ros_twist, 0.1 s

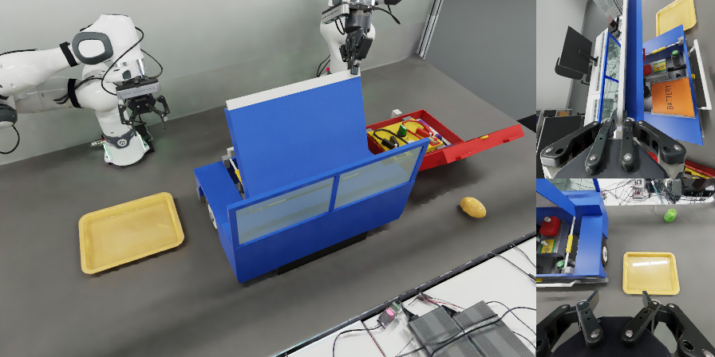R 321 -418 334, 37 -1 -93, -1 -100 1, 84. L 534 175 517, 56 -36 -74, -81 -7 -58, 14. Camera 1335 -459 1077, -64 29 -71, 41 91 0

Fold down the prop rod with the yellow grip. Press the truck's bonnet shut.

right_twist: {linear: {x: 0.000, y: 0.000, z: 0.000}, angular: {x: -0.01, y: -0.01, z: 0.03}}
right_gripper: {position: 0.085}
left_twist: {linear: {x: -0.108, y: -0.003, z: -0.078}, angular: {x: 0.15, y: -0.34, z: 0.07}}
left_gripper: {position: 0.000}
